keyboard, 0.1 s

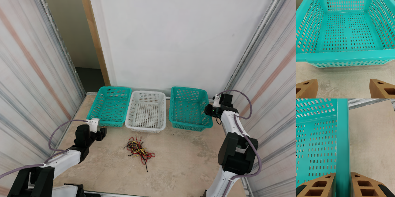R 406 722 585, -3 74 67, 96 22 -20, 13. L -299 767 477, 11 47 87, 99 0 -12, 58. Camera 880, 1 72 69, 100 -1 0

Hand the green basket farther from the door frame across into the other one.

R> r7 s3 k1 x13 L> r18 k1 l1 x1
